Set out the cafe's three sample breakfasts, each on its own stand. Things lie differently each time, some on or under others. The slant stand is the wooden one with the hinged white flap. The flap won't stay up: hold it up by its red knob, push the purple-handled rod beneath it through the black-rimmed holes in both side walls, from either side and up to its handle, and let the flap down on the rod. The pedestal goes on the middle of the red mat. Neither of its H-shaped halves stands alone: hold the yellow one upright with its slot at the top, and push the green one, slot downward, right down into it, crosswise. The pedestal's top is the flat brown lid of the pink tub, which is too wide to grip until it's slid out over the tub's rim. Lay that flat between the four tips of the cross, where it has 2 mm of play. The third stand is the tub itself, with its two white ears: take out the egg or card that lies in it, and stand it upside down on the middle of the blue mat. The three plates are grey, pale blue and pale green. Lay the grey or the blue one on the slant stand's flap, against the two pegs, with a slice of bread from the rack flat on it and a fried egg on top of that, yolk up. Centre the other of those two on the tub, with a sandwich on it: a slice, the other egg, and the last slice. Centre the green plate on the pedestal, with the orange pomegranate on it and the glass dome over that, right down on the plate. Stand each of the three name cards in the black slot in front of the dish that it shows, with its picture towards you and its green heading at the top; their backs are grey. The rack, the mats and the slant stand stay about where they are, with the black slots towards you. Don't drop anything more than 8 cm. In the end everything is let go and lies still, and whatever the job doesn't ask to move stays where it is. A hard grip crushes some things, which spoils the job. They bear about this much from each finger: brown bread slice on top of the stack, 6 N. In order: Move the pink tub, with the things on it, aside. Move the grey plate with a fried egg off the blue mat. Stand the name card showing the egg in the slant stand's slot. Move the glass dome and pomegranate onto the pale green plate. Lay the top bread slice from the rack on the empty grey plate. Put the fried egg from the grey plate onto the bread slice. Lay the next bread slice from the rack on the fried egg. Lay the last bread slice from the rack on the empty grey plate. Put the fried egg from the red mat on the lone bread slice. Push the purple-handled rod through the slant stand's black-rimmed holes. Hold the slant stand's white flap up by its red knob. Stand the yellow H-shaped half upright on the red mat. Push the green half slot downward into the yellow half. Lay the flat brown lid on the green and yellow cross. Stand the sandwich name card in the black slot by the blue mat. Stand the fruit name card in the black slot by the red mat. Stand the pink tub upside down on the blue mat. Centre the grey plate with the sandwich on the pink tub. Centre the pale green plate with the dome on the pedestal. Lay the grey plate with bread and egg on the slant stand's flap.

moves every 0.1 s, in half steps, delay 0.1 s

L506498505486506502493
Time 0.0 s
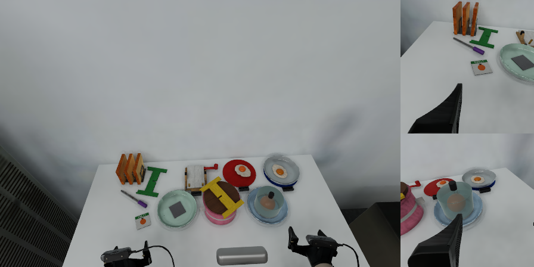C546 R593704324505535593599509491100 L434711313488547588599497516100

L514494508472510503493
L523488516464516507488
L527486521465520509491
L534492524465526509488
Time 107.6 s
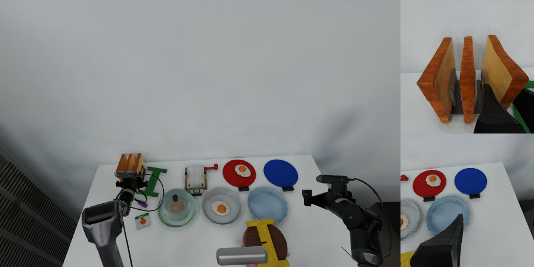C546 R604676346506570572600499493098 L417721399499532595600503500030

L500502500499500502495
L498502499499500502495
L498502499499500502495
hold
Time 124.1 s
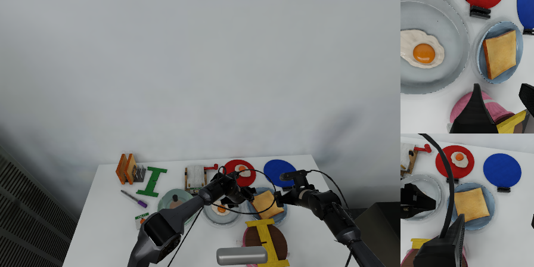C546 R579687352494582557598494519094 L541709353543589517589455510057

R450526512491486495495 L437484512521500506492
R443530514491484493495 L429486510523500506492
R432538515488480493500 L414486509525500507495
R450526512492486494500 L437488512519498505500
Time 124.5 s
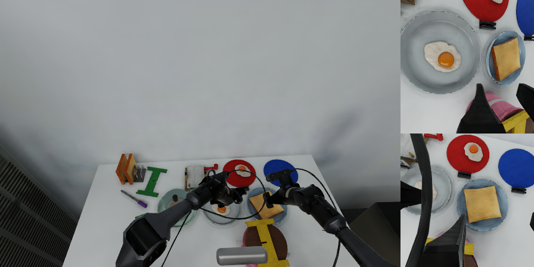C546 R569692353491586550596494528090 L530706353541587526590456506049

R450526512494486495500 L436488514522498504500
R443528514491484495500 L429490513523500506500
R431536517489480494500 L415488512528500507500
R447526512492486497500 L439490513521500506500
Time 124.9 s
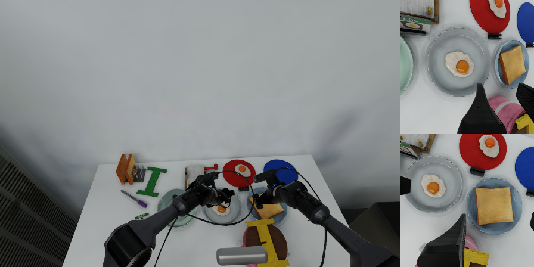C546 R561698355490590543593493537090 L518704354539585536590457502049

R446528511492486497500 L438492515522500504500
R439532513491484495500 L429494516523498506500
R428538515488480496500 L415494515527498508500
R445528508491484498500 L438492515521498506500
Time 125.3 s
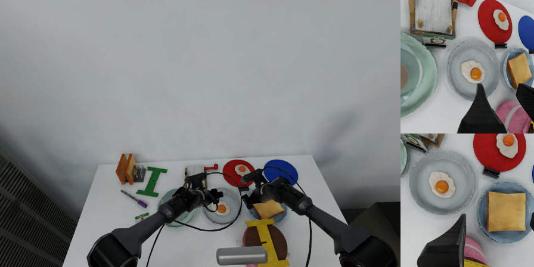C546 R552704358489592537589493544090 L507703355537581546591459498049

R447530507490484497500 L438492515522498507492
R441536507490482497500 L429494516524498508492
R430544509487478495500 L416496516525498510495
R449532501491484495500 L439496516519498508500
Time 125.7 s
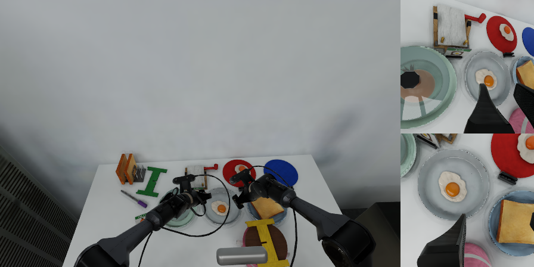C546 R542709360488594530585494553090 L495702357534576556593462495041

R449532501491484495500 L439496516521498509495
R444536504488484496500 L431496517523496510495
R434546507487480495500 L415498518525496510500
R450534502488484496500 L439498513518496506500
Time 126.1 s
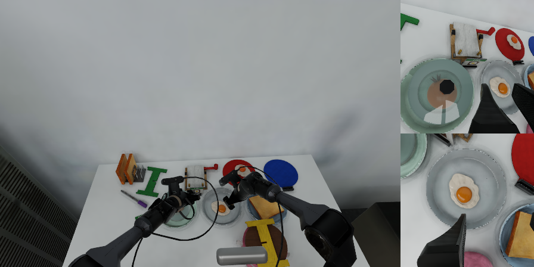C546 R533716362488596524580495560090 L483702359529570565594467493036

R453536499488486496500 L441496514518496509500
R449542501488484496500 L434496517518494509500
R439552503488482496500 L418498520521492512500
R456538498491486495500 L441500514517494508500
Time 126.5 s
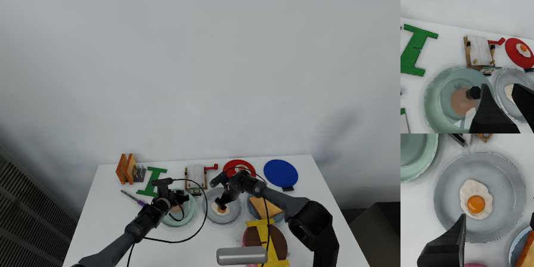C546 R525723364488598517575498566090 L472701361524564573596472493036

R477518494494492498500 L442500516515496510500
R491502493 L432500518516494512500
R495498493 L417502522519492515500
R497498495 L441502517514496511500
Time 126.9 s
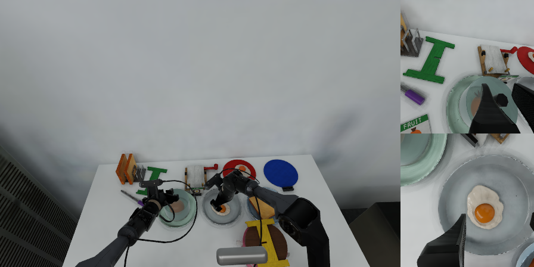C546 R521727365489598513572499569090 L460702364517559579597477496036

R497498495 L442504518511496511494
R497498495 L434508520511494511494
R497500495 L422514522512492514500
L444518517507496511500
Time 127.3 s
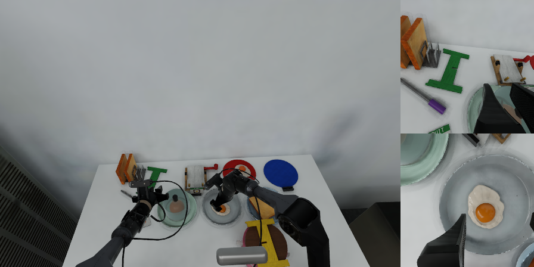C546 R521727364489599513572499570090 L449701367510552585599483499031

L444518520507498511500
L434520522507496511500
L423524527507494511500
L447522519504498508500
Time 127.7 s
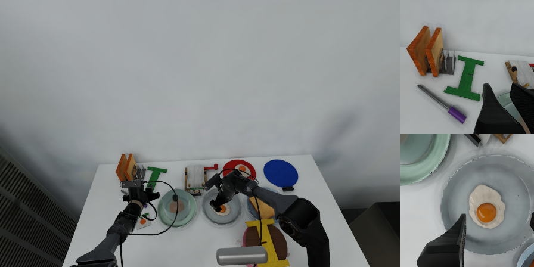C546 R521727364489599513571499570090 L438702370504548588599489501031

L448522521504498508500
L438522528505500509500
L425522535509498512500
L447514529507500508500
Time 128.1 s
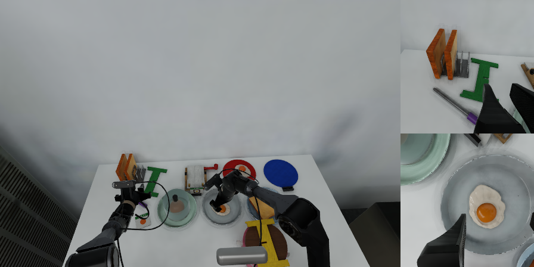C546 R521727364489599513571499570090 L427706373499546589600493504031

L451518533507502508500
L445524538508502506500
L437528542509502507500
L451522533508504506500
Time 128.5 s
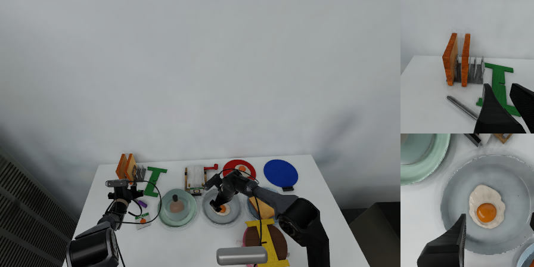C546 R521727364489599513571499570090 L418709378497542591600497505031

L465522531506506505500
L474522533505506504500
L477524533503506502500
L481522528
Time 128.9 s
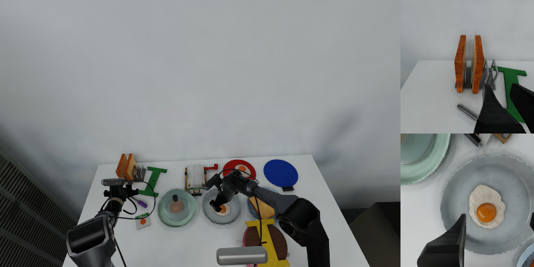C546 R521727364489599513571499570089 L412712383497538592600499503031

L484520523502504501500
L488518519
L489516517502504501500
L488516516
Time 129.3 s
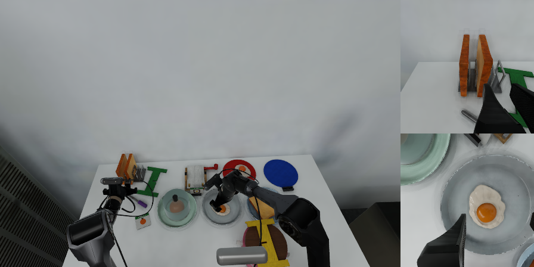C546 R521727364489599513571499570089 L409715386498537593600500502031

L488516516502504501500
L489516517
L493512512
L497510508
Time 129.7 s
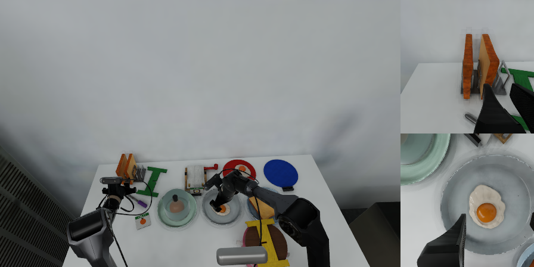C546 R521727364489599513571499570089 L407716387499537593600500501031

L499508504
L499508504
L499508504
L499508504
L499506504
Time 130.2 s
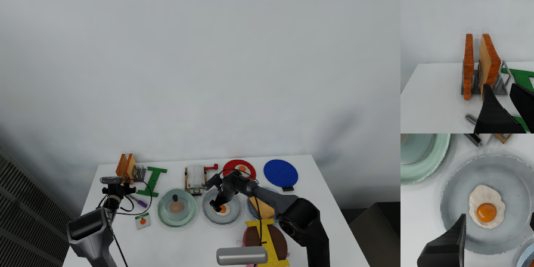C546 R521727364489599513571499570089 L407717388499537593600501501031

L499504502
hold
hold
hold
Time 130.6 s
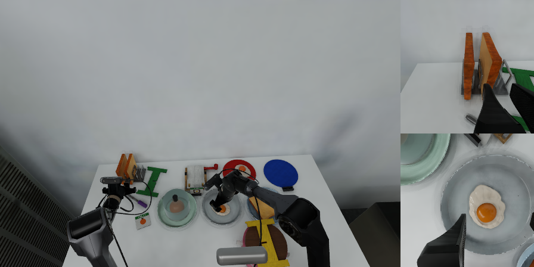C546 R521727364489599513571499570089 L407717388500537593600501500031

hold
R497518500
R494536501
R493532502
R493536502
R492534504
R492534504
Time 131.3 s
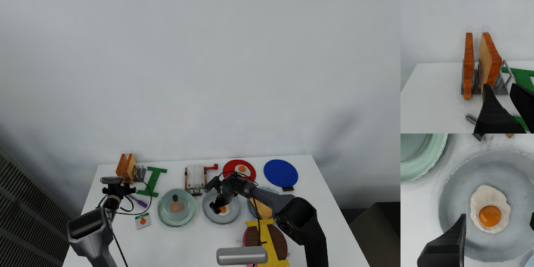C546 R520732364489599512571499570089 L407717388500537593600501500031

R493526502
R495520503
R495518503
R495520503
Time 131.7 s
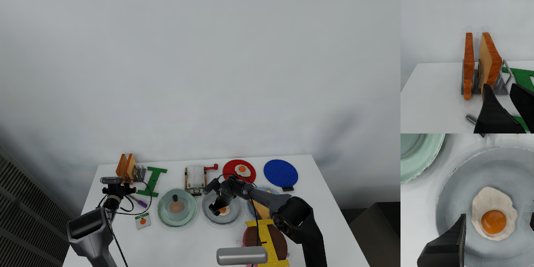C546 R520736364489599512571499570089 L407717388500537593600501500031

R495518503
R495518503
R496518505
R498518503
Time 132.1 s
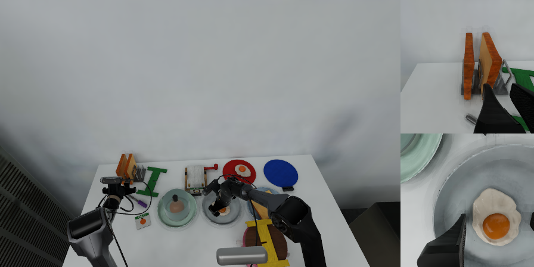C546 R519738364489599512571499570089 L407717388500537593600501500031

R498512503
R498508503
R499506502
R499506502
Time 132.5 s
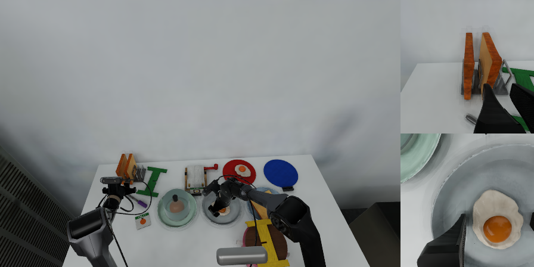C546 R519739364489599513571499570089 L407717388500537593600501500031

R499506502
R499506502
R499506502
R500506500
R500506500
R501506498
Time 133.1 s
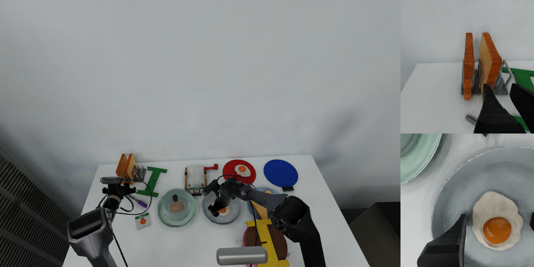C546 R519739365488598513571499570089 L407717388500537593600501500031

R501506498
R501504498
R501506498
R501504498501500498495
R501504498501500498495
R501504498500500497492
R502504497500498497492
R504504495500498497492
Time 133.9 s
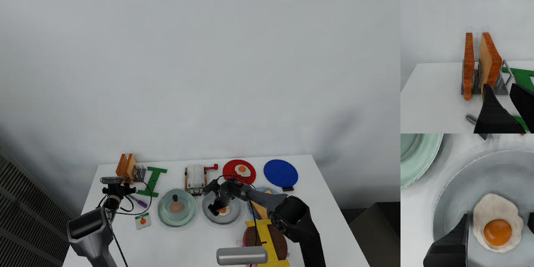C546 R518739365487598514572499570081 L407717388500537593600501500031

R505504497500498497492
R507504498500500497492
R508504499500500497492
R508504499500500497492
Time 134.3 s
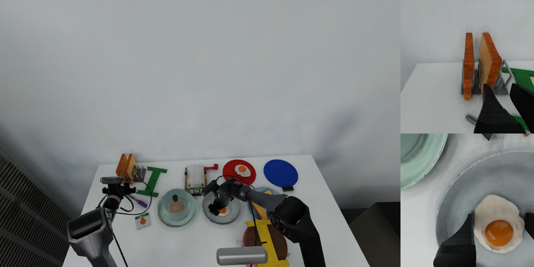C546 R517739364487598514571499570070 L407717388500537593600501500031

R507504501498500499492
R507504501498500499495
R507504501498500499495
R508492499498500499506
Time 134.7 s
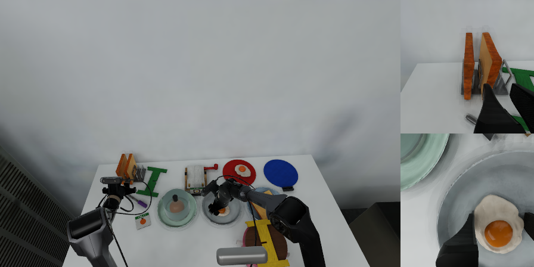C546 R517739364487598514571499570069 L407717388500537593600501500031

R507478501
R508452499
R507426501
R502428504
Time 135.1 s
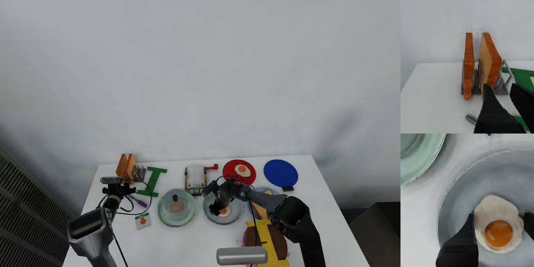C546 R519739363490599512571499570069 L407717388500537593600501500031

R489434514508500506500
R481446521511500509500
R481452521510500510500
R480452520510500510500
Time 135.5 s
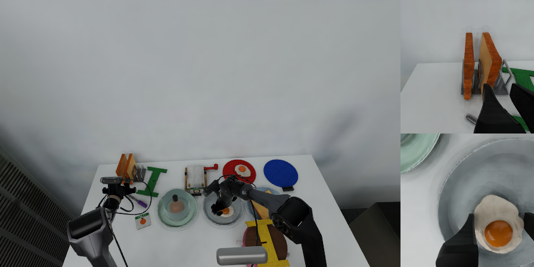C546 R521736361493599509571499570069 L407717388500537593600501500031

R478454518510500510500
R482462516508502509500
R488476509505502507500
R493490502
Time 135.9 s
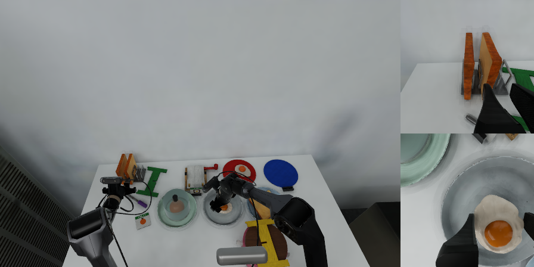C546 R519731364490599513571498570069 L407717388500537593600501500031

R497498498
R498500499
hold
R527490501500508500500
R556480503500514500500
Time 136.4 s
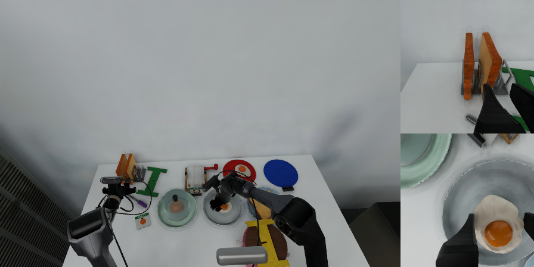C546 R519730364489598514571498570069 L407717388500537593600501500031

R578474505498520499500
R590480505498524499500
R593488501498526499500
R592494499498526499500
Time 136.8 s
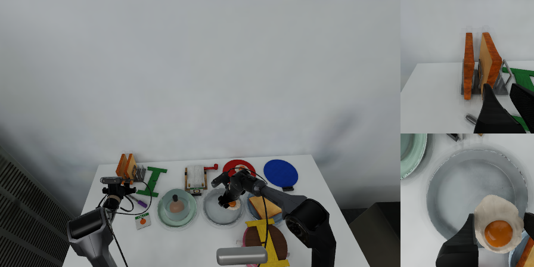C546 R531725365490598515578498562069 L407717388500537593600501500031

R590498502498524499500
R590500505500524500500
R590502505500524500500
R590504502500524500500
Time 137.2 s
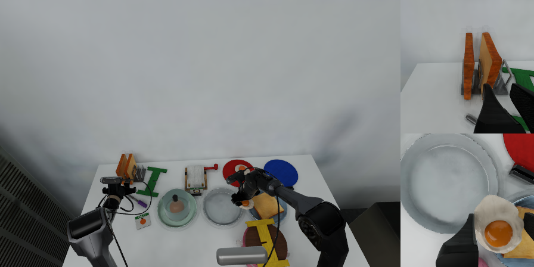C546 R546723365493598516586498550069 L407717388500537593600501500031

R589508503500524500500
R583510501500522500500
R560508501500516500500
R548512500500512500500
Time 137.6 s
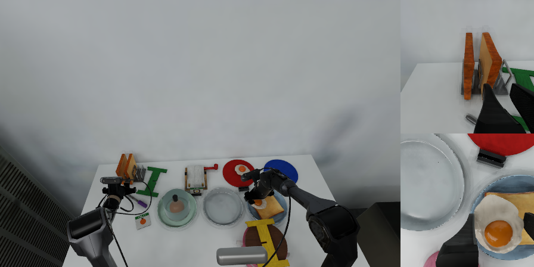C546 R560723366495598517593498538069 L407717388500537593600501500031

R540516501500510500500
R538518500500510500500
R534516499500508500500
R528514499
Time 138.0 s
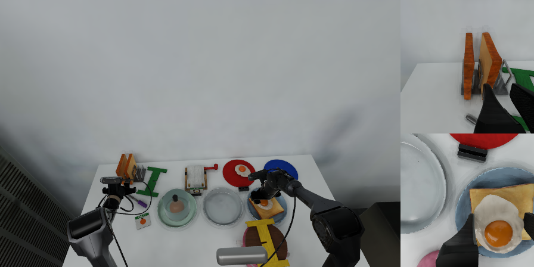C546 R566725366496598517595498531069 L407717388500537593600501500031

R524512498500504500500
R520510498500504500500
R520510498
R518510499499504502500
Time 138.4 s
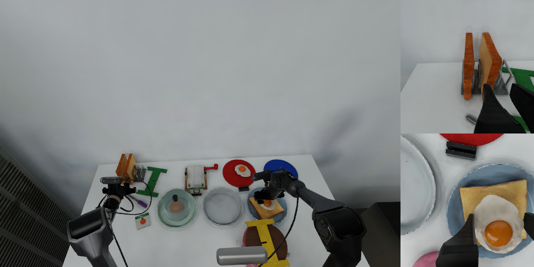C546 R570726367497598517596498528069 L407717388500537593600501500031

R518512499
R512510497
R505510497
R502508497
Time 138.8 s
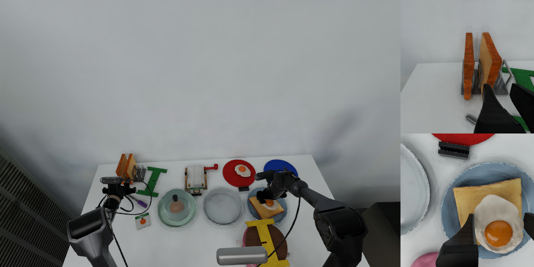C546 R572726367496598517596499527069 L407717388500537593600501500031

R501508496
R501508496
R502508497
R502506497
R501506498
R501504498
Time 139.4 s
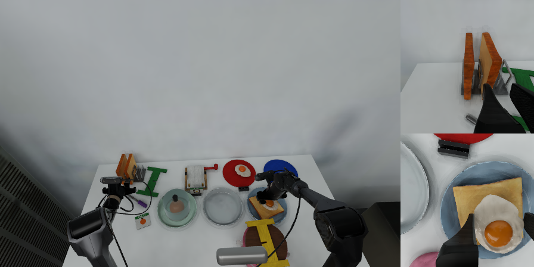C546 R573727366496598517596499527069 L407717388500537593600501500031

hold
hold
R499514502
R496522502
R495526503501502498500
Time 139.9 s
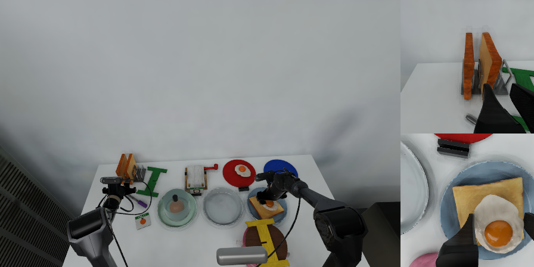C546 R573728367496598517596499527069 L407717388500537593600501500031

R496518502
R496516502
R496516502
R497518500
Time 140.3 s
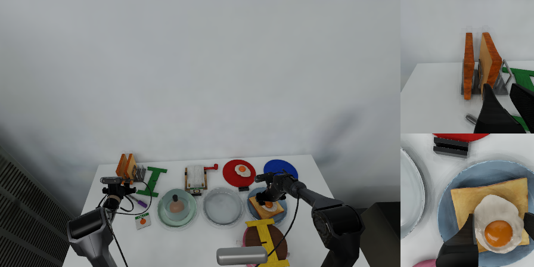C546 R573731367496598518597499526069 L407717388500537593600501500031

R496520499
R496520499
R496514499
R496508499
